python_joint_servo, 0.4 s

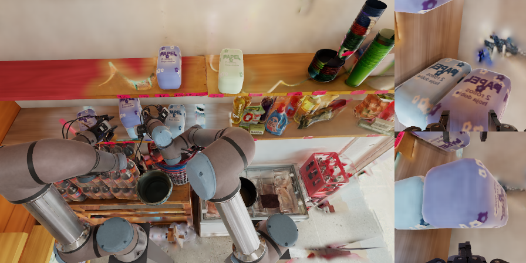R joints 129 -54 100 -196 -99 104, 569 261 197, 77 40 -50, 50 10 86, 0. L joints 101 -73 138 -215 -116 89, 534 425 197, 84 -29 -45, 50 11 86, 48. Camera -160 0 1096, 57 0 -82, -2 -100 -1
right.servo_j([2.244, -0.948, 1.751, -3.424, -1.723, 1.813])
right.gripper.move(0.000)
left.servo_j([1.769, -1.266, 2.405, -3.752, -2.028, 1.561])
left.gripper.move(0.048)

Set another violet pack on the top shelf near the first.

right.servo_j([2.224, -0.883, 1.667, -3.405, -1.706, 1.802])
left.servo_j([1.762, -1.188, 2.324, -3.752, -2.022, 1.557])
left.gripper.move(0.047)
